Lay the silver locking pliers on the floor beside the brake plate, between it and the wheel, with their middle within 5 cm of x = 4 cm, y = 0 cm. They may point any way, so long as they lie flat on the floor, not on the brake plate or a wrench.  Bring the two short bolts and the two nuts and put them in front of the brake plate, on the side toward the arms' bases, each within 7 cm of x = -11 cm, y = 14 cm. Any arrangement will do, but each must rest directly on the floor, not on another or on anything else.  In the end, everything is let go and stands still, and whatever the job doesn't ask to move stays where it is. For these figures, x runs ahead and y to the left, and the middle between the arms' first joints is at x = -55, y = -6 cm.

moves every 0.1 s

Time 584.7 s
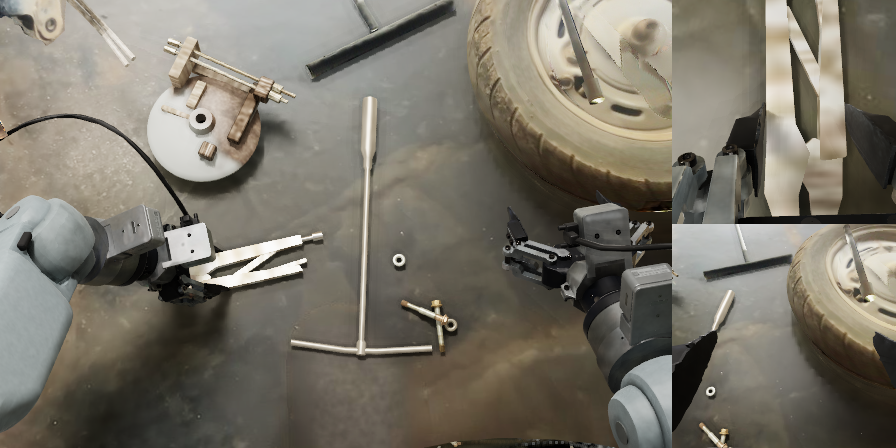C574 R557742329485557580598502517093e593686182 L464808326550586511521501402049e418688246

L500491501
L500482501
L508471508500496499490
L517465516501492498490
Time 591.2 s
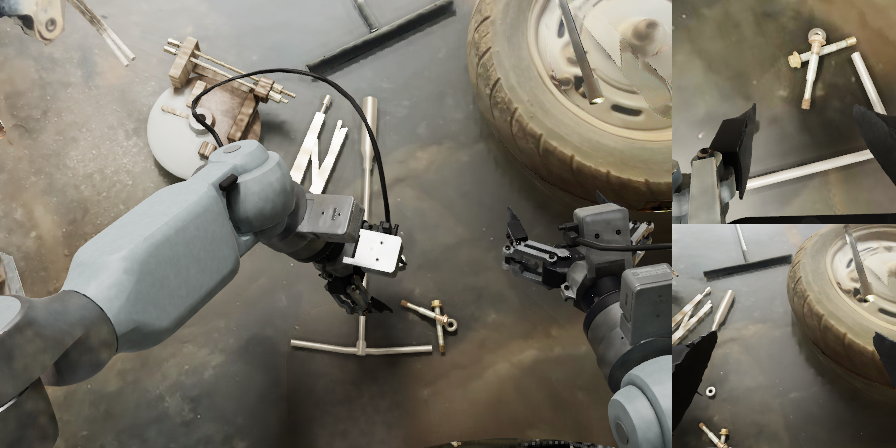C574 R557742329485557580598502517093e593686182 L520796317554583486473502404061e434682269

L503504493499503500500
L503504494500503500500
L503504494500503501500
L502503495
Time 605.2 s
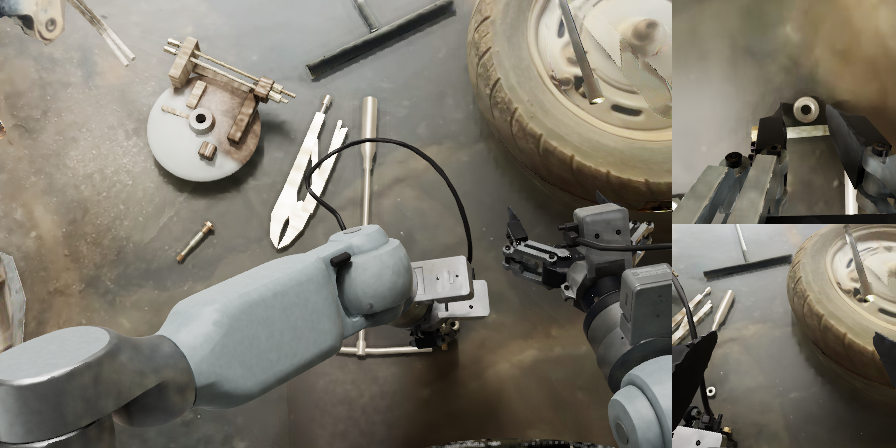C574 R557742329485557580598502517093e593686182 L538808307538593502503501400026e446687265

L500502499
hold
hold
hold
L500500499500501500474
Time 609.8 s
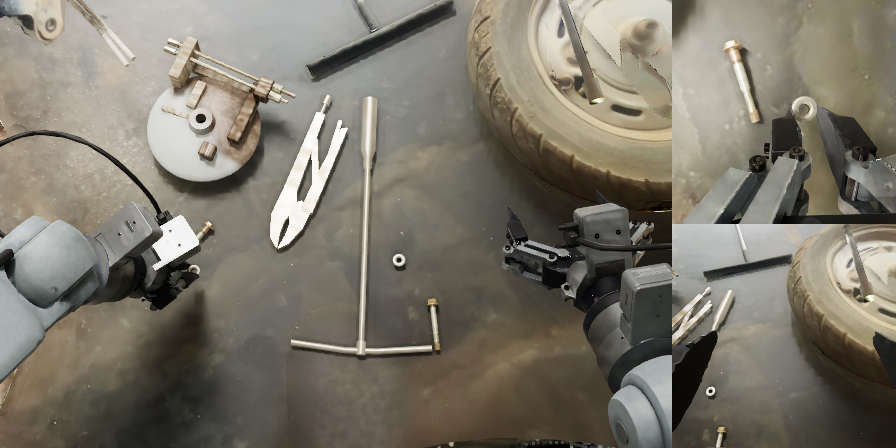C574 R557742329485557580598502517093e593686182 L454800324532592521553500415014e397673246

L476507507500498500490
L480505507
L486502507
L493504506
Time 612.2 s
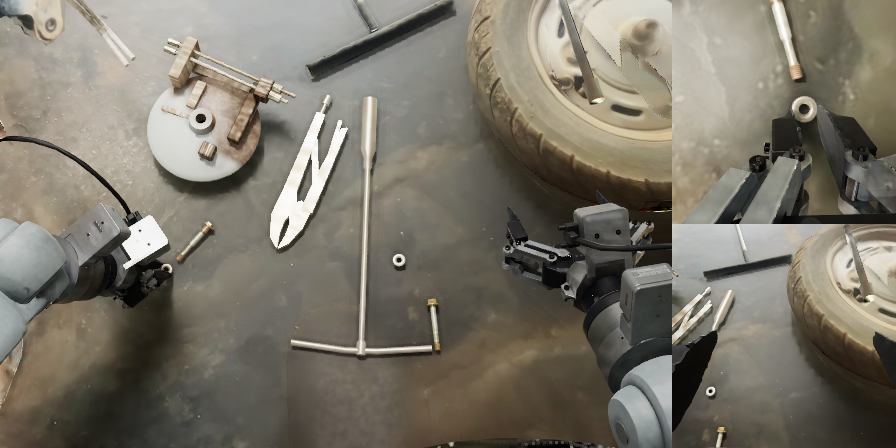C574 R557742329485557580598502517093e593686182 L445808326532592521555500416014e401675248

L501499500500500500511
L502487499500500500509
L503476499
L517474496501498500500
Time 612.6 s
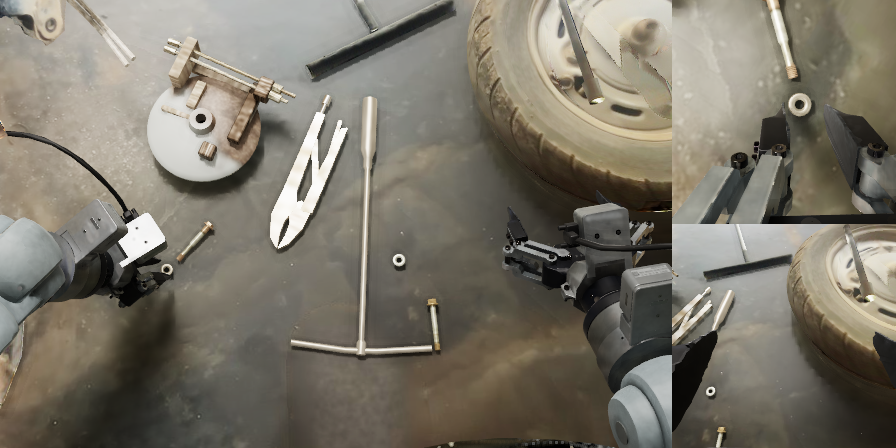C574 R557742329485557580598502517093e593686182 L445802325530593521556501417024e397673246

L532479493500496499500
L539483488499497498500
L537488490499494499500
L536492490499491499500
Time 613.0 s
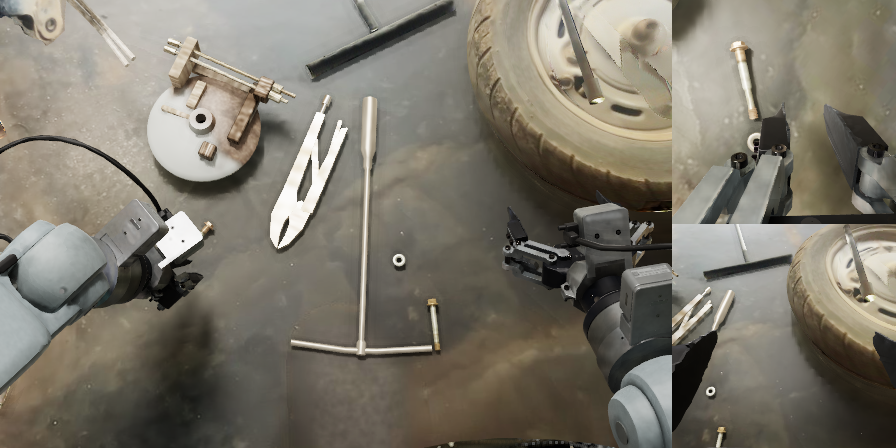C574 R557742329485557580598502517093e593686182 L458797323529593523562500422024e397674243

L540494487499491498500
L539495487498489499500
L538496489498488499500
L538496489498489498500
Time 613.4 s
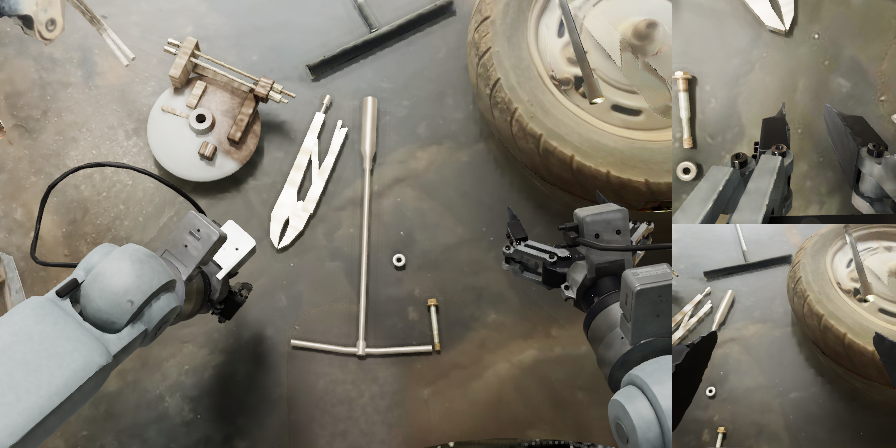C574 R557742329485557580598502517093e593686182 L473796319526593525574498433024e403681238

L535498488498488499500e516514493
L535498489498486499500e518514495
L533498489498489499500
L533499488498489499500
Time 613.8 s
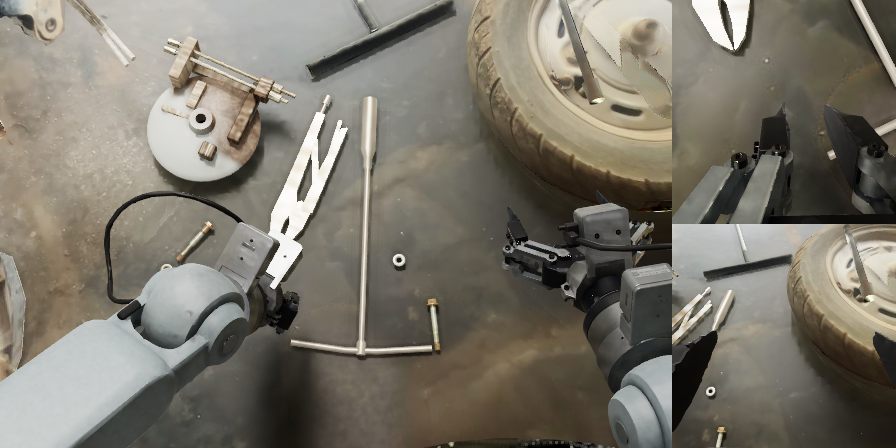C574 R557742329485557580598502517093e593686182 L485795316523594527583496445024e410686236

L532500490498487499500
L532500489498489499500
L530500489498489499500e521511499
L531500490498488499500e523510501
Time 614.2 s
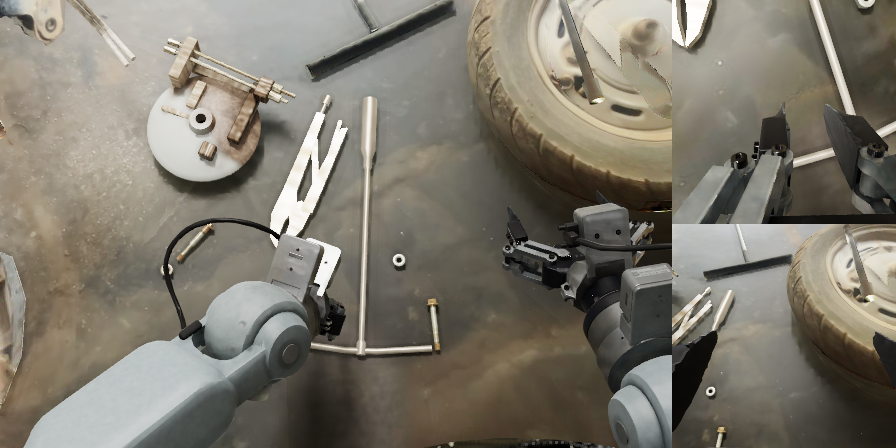C574 R557742329485557580598502517093e593686182 L499795312518594529593494463024e421693234

L532500490498490499500
L532502489498489499500
L530504489498488500500
L533503487497488500500e529507504
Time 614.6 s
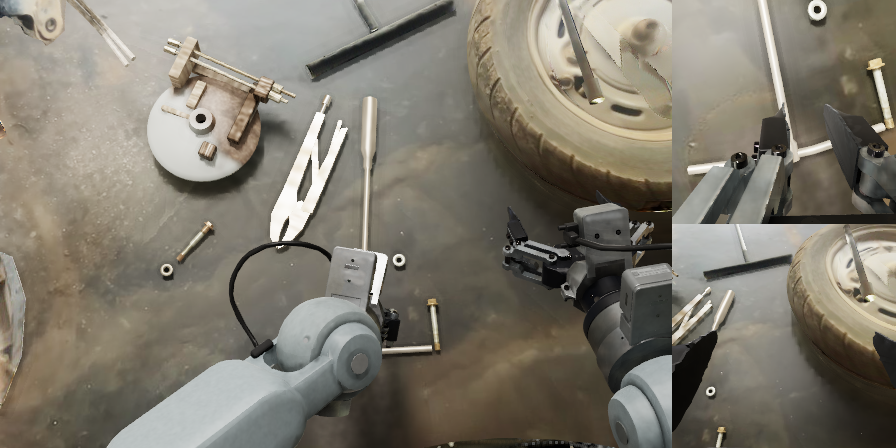C574 R557742329485557580598502517093e593686182 L513795309514595529597492479024e433697232

L531504489497490499500e523504511
L526503493499493500500
L521504493499494500500
L517504492498495500500e514500509
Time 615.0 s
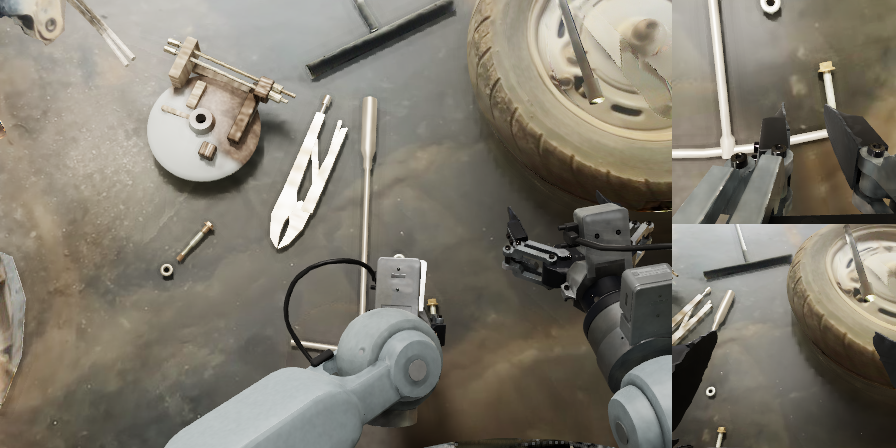C574 R557742329485557580598502517093e593686182 L524796306512595528599490489024e442699235

L509504494499496501500e505498514
L507503499
L509504497500499500500
L508503498
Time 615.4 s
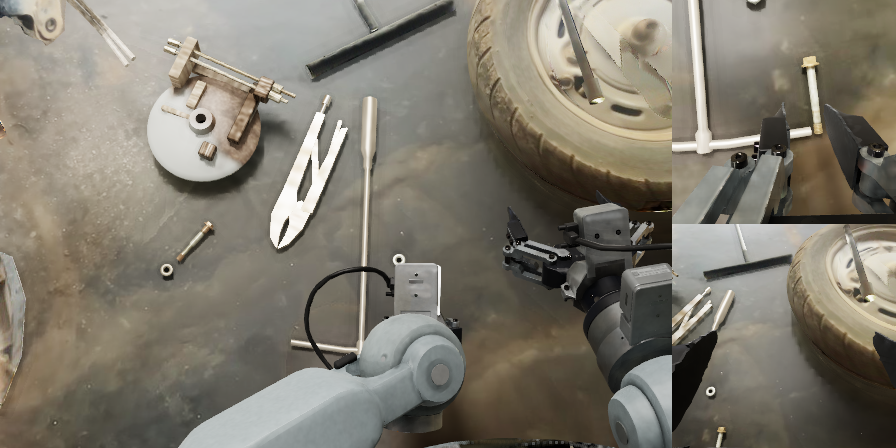C574 R557742329485557580598502517093e593686182 L528797306511595529599491492024e444699239

L506503498e503497511
L506503497499499501500e502497513
L504503499
L506503499
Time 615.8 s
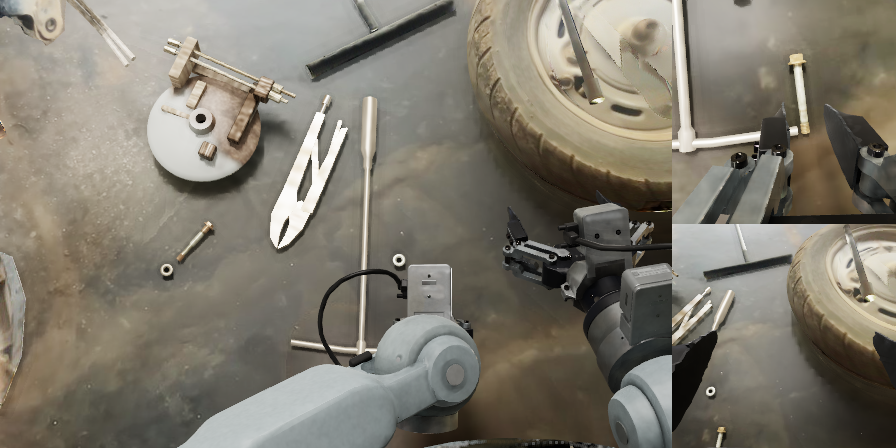C574 R557742329485557580598502517093e593686182 L530798305510595528599491493024e446698242

L503503498
hold
Le497498505
Le497498505
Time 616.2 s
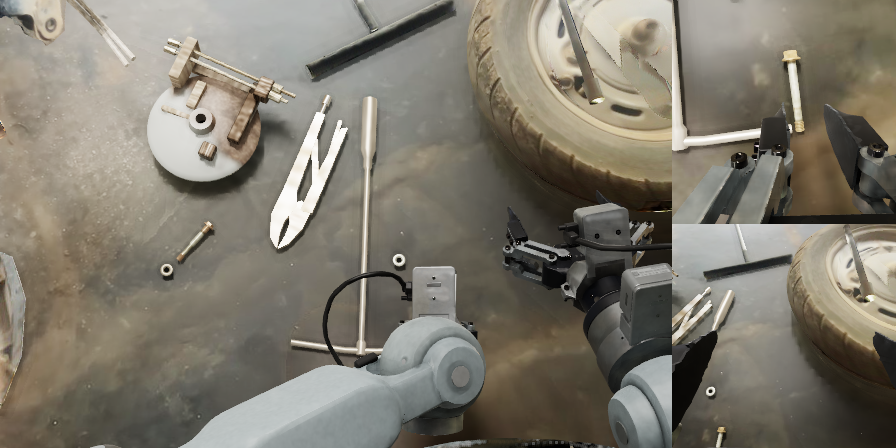C574 R557742329485557580598502517093e593686182 L531798305511595528599491494024e447698243

L498500501
L498501500
L498501500
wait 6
L500507502499495500500
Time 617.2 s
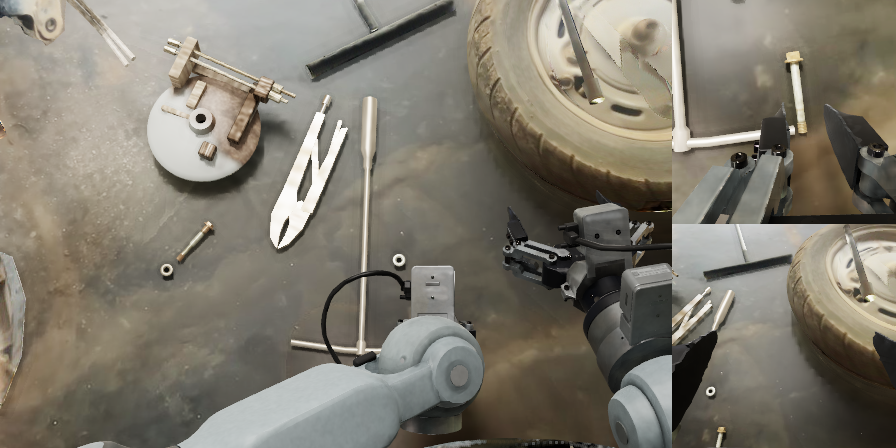C574 R557742329485557580598502517093e593686182 L531798305510595528599491494024e447698243

L501513503499491500500
L501515503499491500500
L499511500499494500500
L499509501499496500500
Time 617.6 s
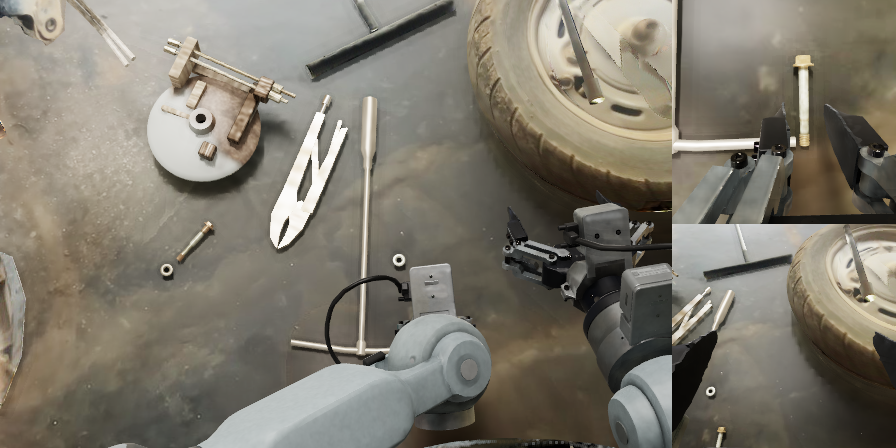C574 R557742329485557580598502517093e593686182 L531803306507596528600491504024e452698243

L501508501e503497509
L501508502e502496511
L500507504500499500500
L500507502
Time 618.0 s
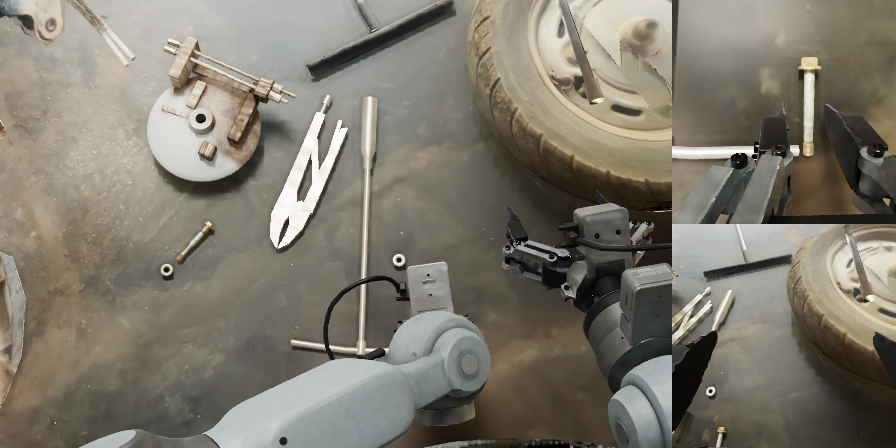C574 R557742329485557580598502517093e593686182 L531806307507596527599491507024e453697246

L502506501
L501504502
L501501502
hold
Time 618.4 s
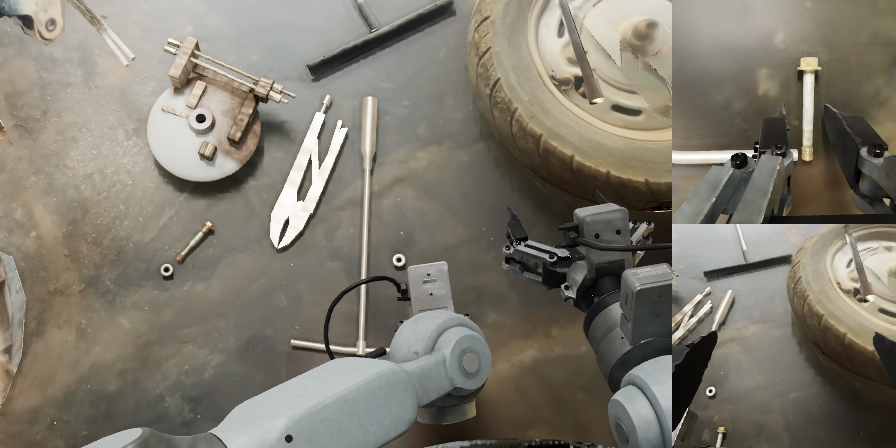C574 R557742329485557580598502517093e593686182 L531808307507596527599491507024e454697246

hold
hold
L501500500500499500477
L501500500500499500477
L501499500500499500484
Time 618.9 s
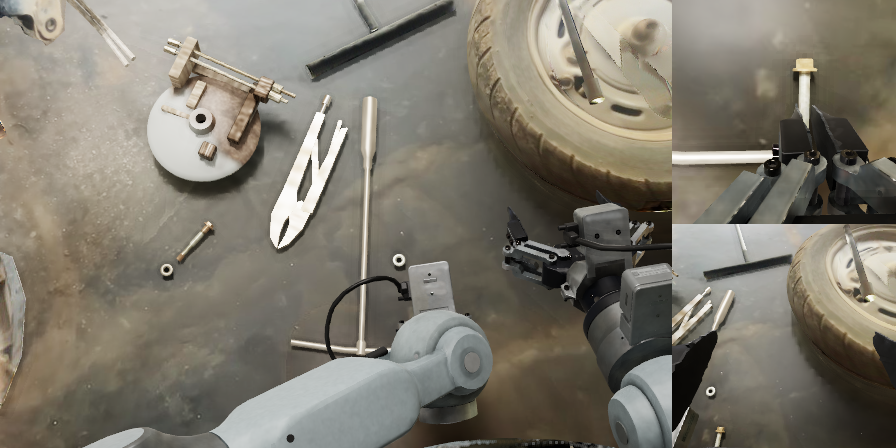C574 R557742329485557580598502517093e593686182 L531808307507596527599491508007e454697246

L500500500500500500494
L500500499500500500494
L501500499500500500494
L499488500
L497476501
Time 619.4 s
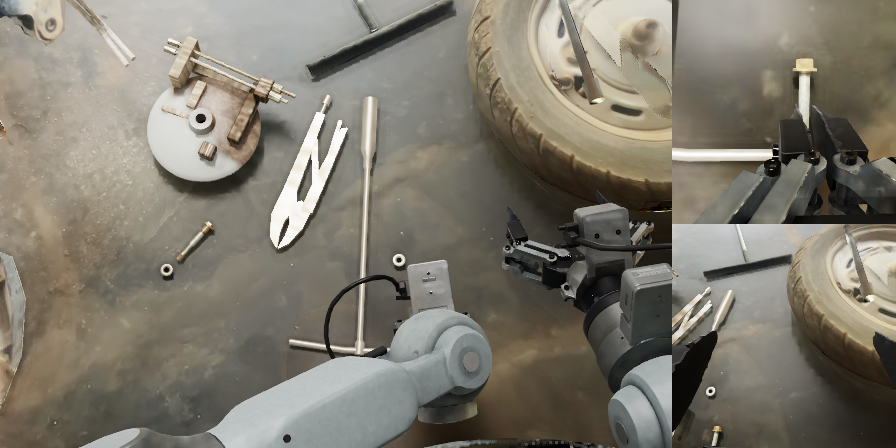C574 R557742329485557580598502517093e593686182 L530805308506596527599492508007e452697246

L487474505500504499494
L478479509500507498494
L470483513501508499494
L472486513501511499494
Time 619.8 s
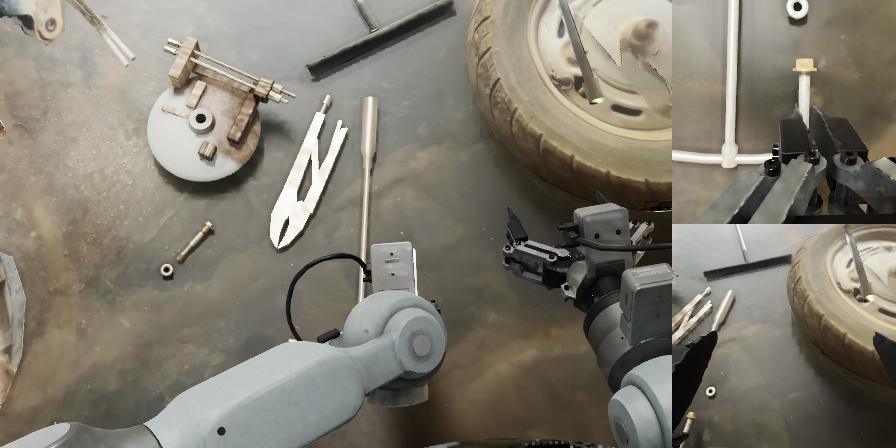C574 R557742329485557580598502517093e593686182 L520798311509596526600491498007e439695247

L473490512500514499494
L474495510500512500494
L474496510501512500494e469481519
L472497509500515499494e467477522
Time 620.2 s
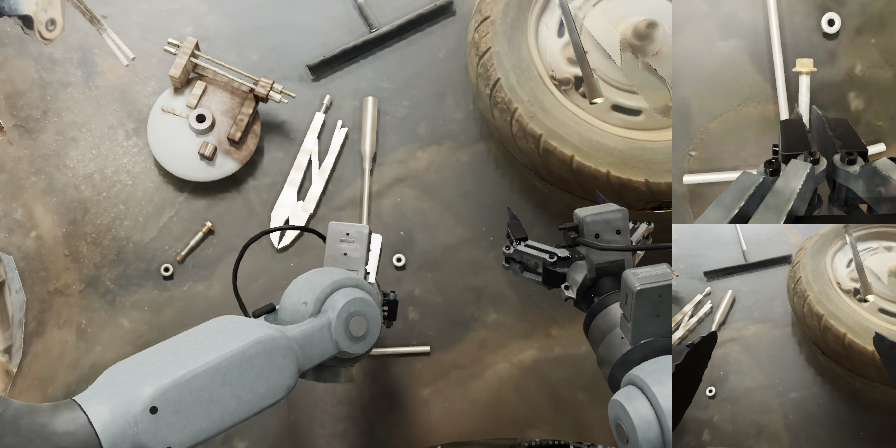C574 R557742329485557580598502517093e593686182 L510797314514596525598490483007e427690251

L475498509500512501494
L475498509501512501494
L476499507500516499494
L474501509500511501494e480477520
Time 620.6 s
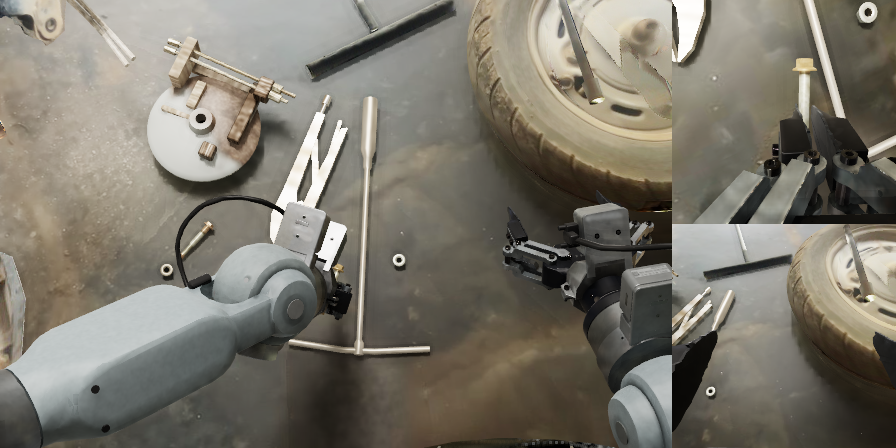C574 R557742329485557580598502517093e593686182 L497796318519596521592491462007e416681258

L476500510500511501494e484475523
L474501507500515500494
L470502509500510502494
L472503508500510501494
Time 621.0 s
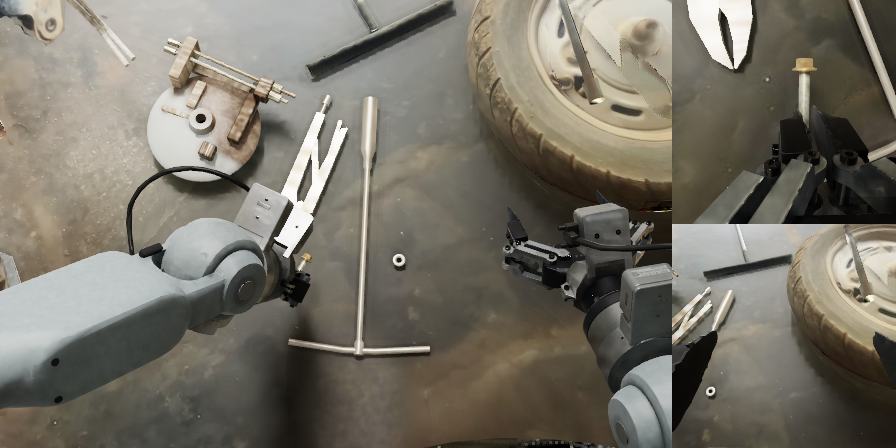C574 R557742329485557580598502517093e593686182 L488797320522596518584490447007e410672264

L474502508500515499494e490474520
L468503510500511501494e492475520
L469503512501510502494
L471505509500512501494
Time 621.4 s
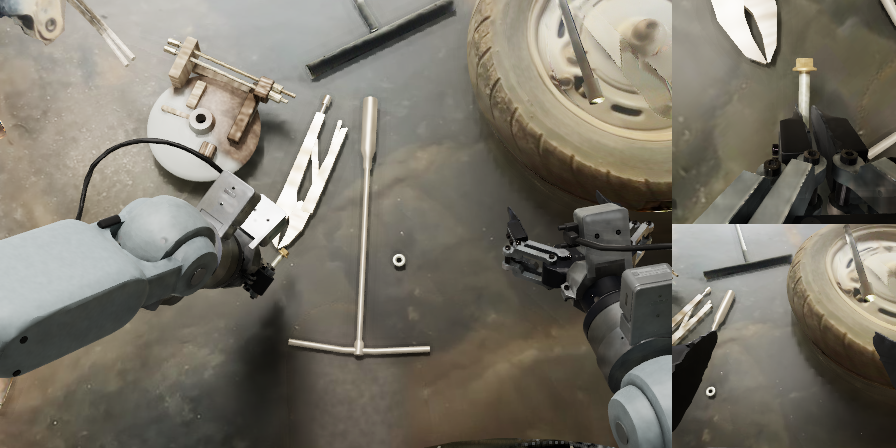C574 R557742329485557580598502517093e593686182 L478797323525596514574490433007e407664270

L464506511500511501494
L466508513501507501494
L473510509500504501494
L478510505e503496506
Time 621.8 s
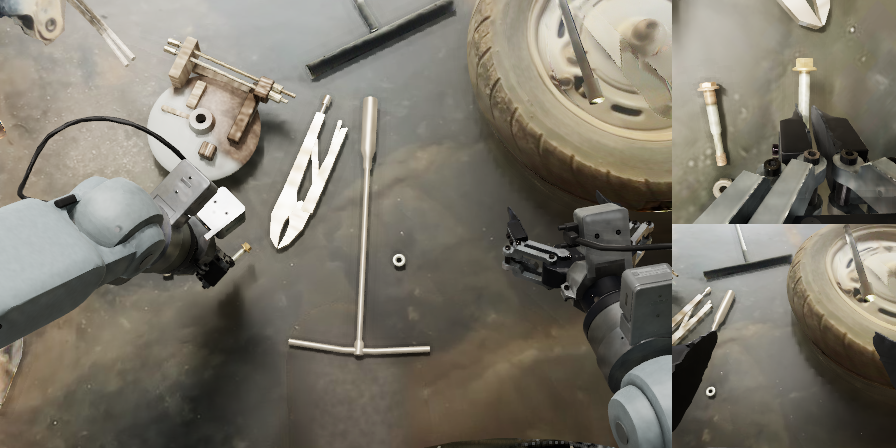C574 R557742329485557580598502517093e593686182 L466801327526596511567490426007e406661272

L484507506500502500494e504496506
L489505504
L493507502
L497508501
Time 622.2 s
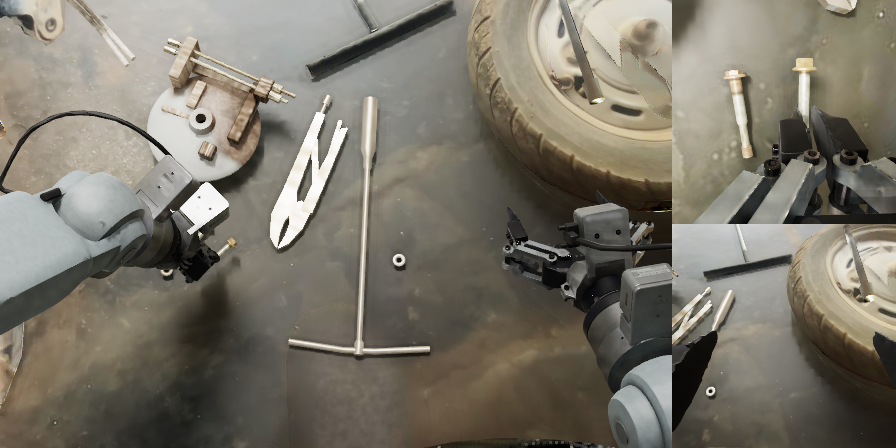C574 R557742329485557580598502517093e593686182 L462803329526596511566491425007e407661273

L499510499
L498510498
L498509498
L498509498
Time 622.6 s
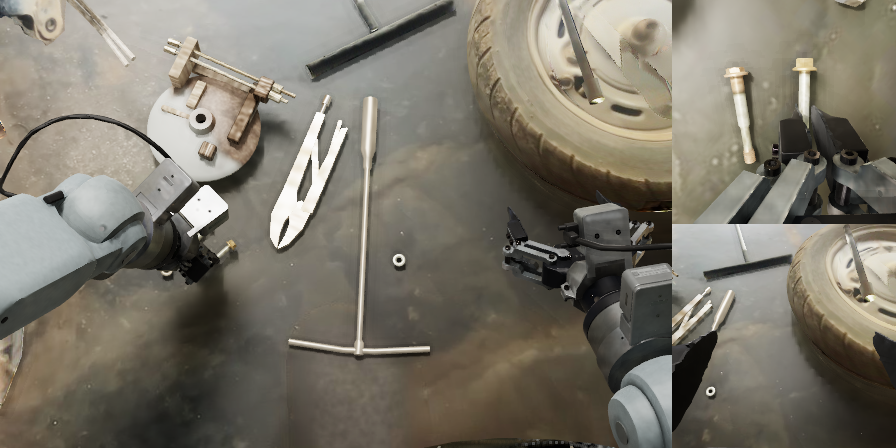C574 R557742329485557580598502517093e593686182 L461806329526596511566491425007e409663274

L499507498
L500504498
L500502498
L501501497
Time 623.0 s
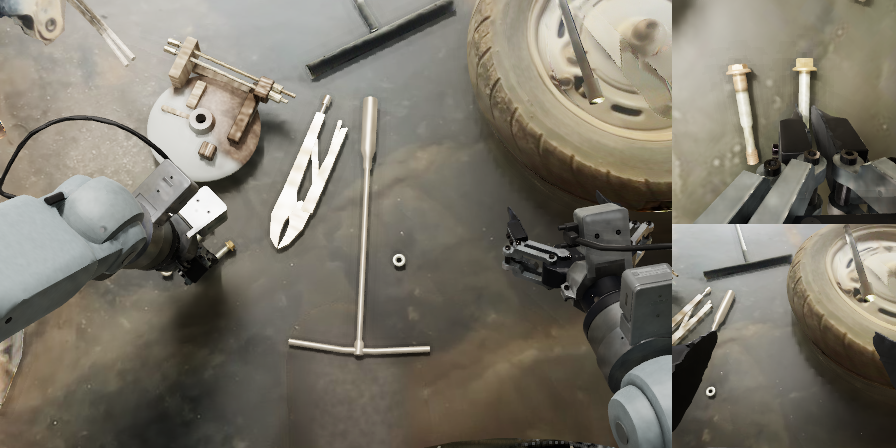C574 R557742329485557580598502517093e593686182 L461807329526596511566491425007e410663274

L501501497
L501501497
L501501497
L501501497
L501501497
L501501498
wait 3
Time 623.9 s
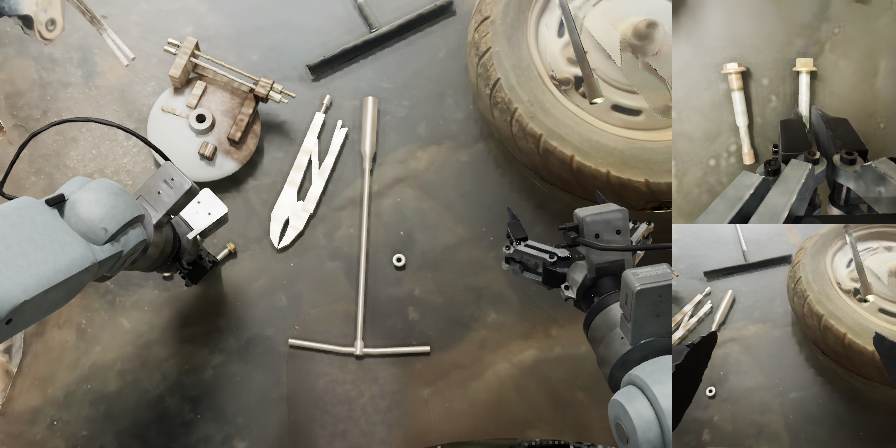C574 R557742329485557580598502517093e593686182 L461807328526596511566490425007e410663273

L500500500500500500521
L500500500500500500521
L501488499500500500518
L502477499500500500507
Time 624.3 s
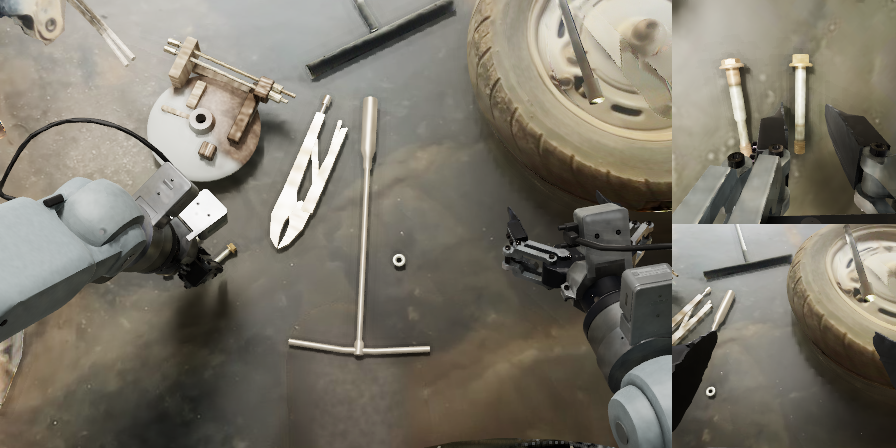C574 R557742329485557580598502517093e593686182 L460805327526596511566491425026e408662273

L520471499502500499500
L540471497505500497500
L550480492505501495500
L544489493505501494500
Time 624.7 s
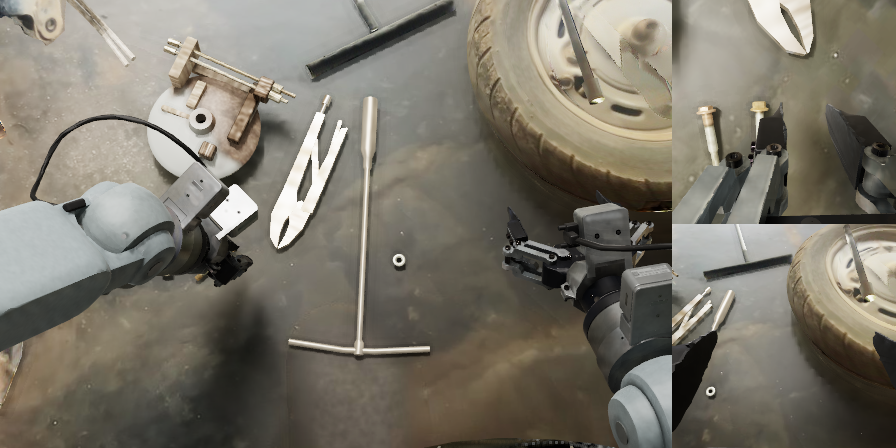C574 R557742329485557580598502517093e593686182 L473796327528594517566494425026e405660272

L538496494505500495500
L537498494505500496500
L540498494505500495500
L538498494506500495500
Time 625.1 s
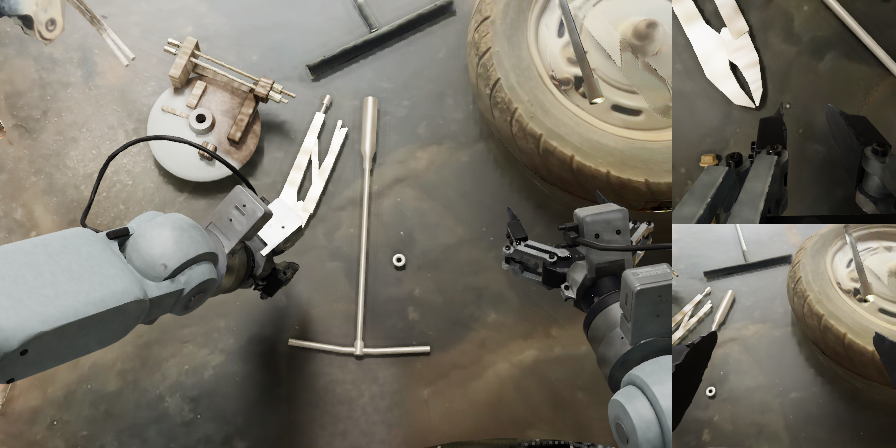C574 R557742329485557580598502517093e593686182 L488795326533591525565496425026e408664271

L536499495506499496500
L538500495505499496500
L538500496505500495500
L533501497505500496500e513517492
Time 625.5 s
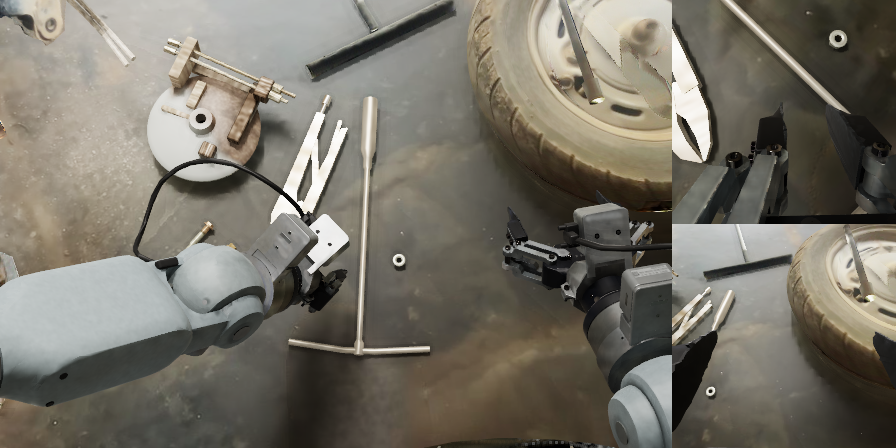C574 R557742329485557580598502517093e593686182 L502796324538587532566499424026e413670270

L526503498504499498500e512516492
L523503499503499498500
L518502501503500498500
L510501502
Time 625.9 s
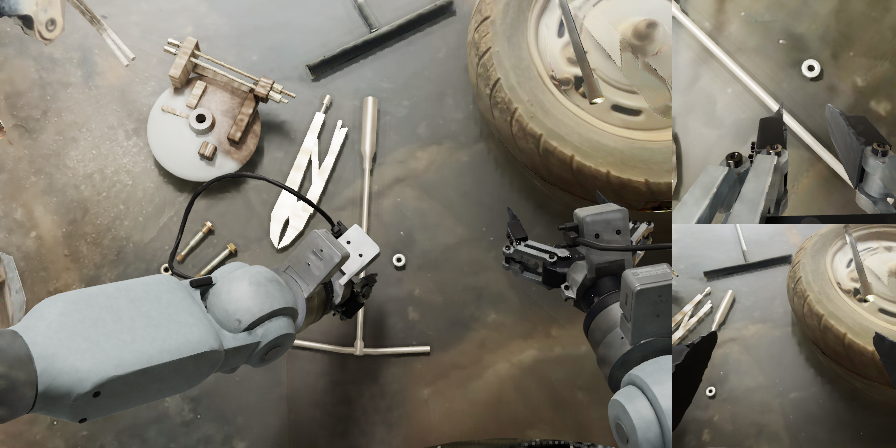C574 R557742329485557580598502517093e593686182 L511797324540584536566501425026e417674268

L507502502
L508503502
L508503502501499499500
L506503502
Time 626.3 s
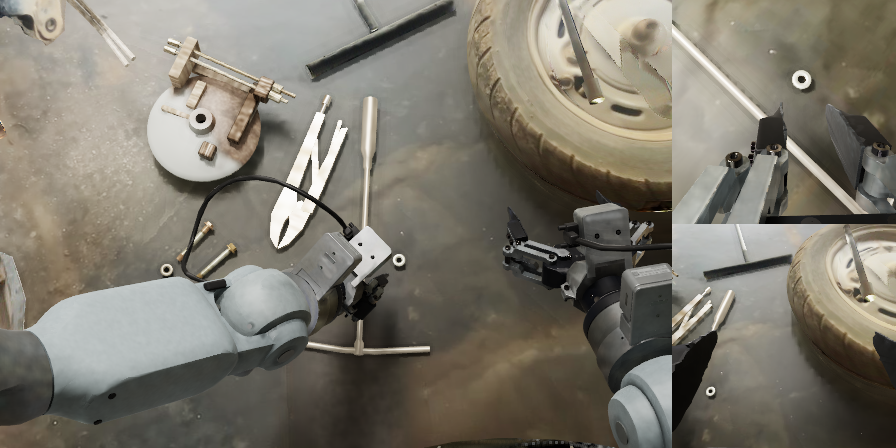C574 R557742329485557580598502517093e593686182 L514798324541584537566501425026e420676268

L505503502
L507502503
L507501503
L503501503
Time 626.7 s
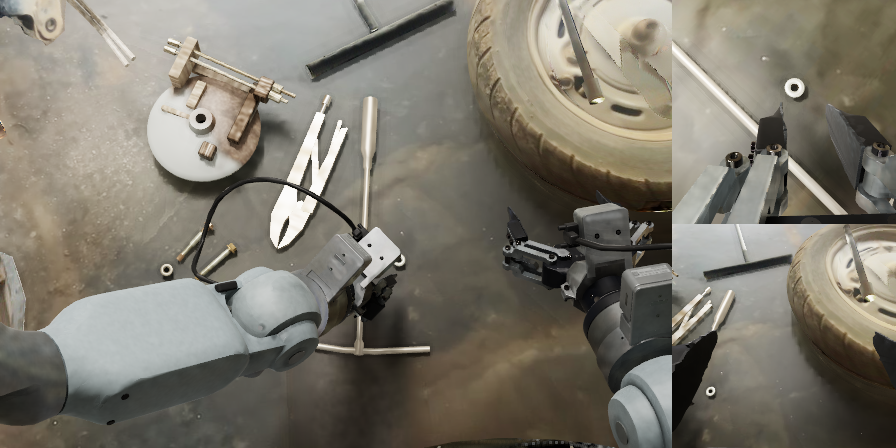C574 R557742329485557580598502517093e593686182 L517798324541583537566501425026e422677269

L499501502
L499500502
hold
L499500502
L499500502
L499500502
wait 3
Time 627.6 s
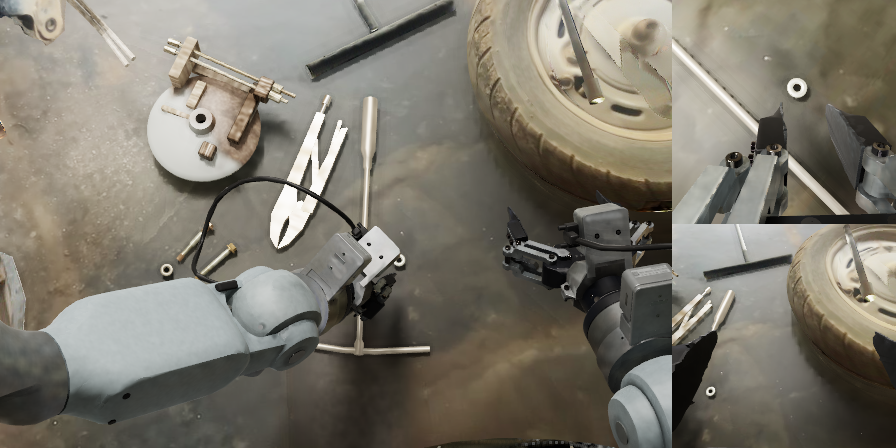C574 R557742329485557580598502517093e593686182 L517799324541583537566501425026e422677269

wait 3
L504507504
L507513506
L507514507
L503512506
